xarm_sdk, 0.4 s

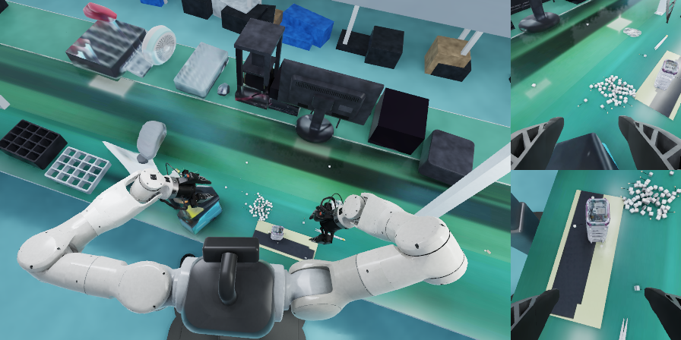R 255 -278 136, 4 47 -88, 100 -9 0, 82. L 379 116 202, 27 -71 -65, -94 -35 0, 51. Camera -109 -44 1219, 49 -1 -87, 1 -100 2
right.set_servo_cartesian([254.7, -278.2, 136.4, 179.7, -28.0, 85.2])
right.set_gripper_position(849)
left.set_servo_cartesian([379.1, 116.1, 201.7, -179.6, -49.8, -69.9])
left.set_gripper_position(530)

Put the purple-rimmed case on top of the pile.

finish()
